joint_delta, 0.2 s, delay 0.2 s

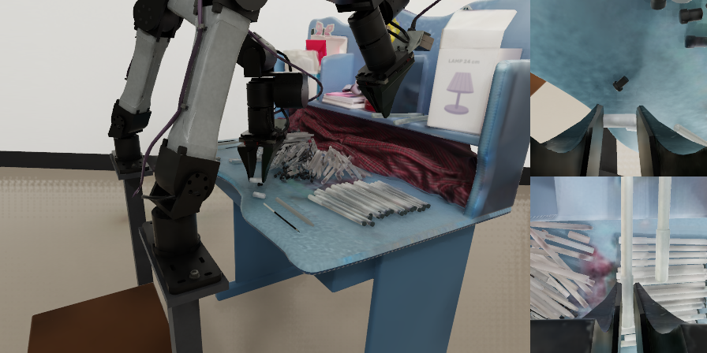R joints 10 109 102 -48 6 9, 461 -179 171, 57 -1 -82, -1 -100 0, 9. L joints -49 116 83 -55 0 -94, 226 -65 28, 3 -3 -100, 70 -71 4, 25. Camera -100 -725 291, 43 83 -34, 89 -46 0

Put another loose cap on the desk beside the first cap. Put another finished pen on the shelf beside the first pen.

R491532525552490487491 L488534516500504484475
